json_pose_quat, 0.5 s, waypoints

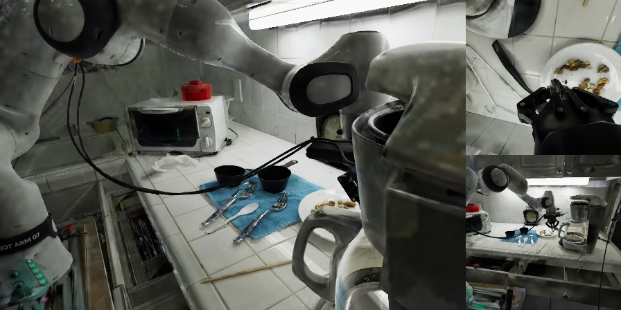R 618 -443 43, 3 -16 -99, -5 98 -17, 10. Camera 162 -696 374, 47 81 -36, 85 -52 -7
{"arm": {"position": [0.618, -0.443, 0.043], "rotation": [0.012, -0.028, 0.996, -0.083], "gripper": 0.010}}

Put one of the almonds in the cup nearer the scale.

{"arm": {"position": [0.611, -0.438, 0.057], "rotation": [0.000, -0.034, 0.996, -0.077], "gripper": 0.000}}
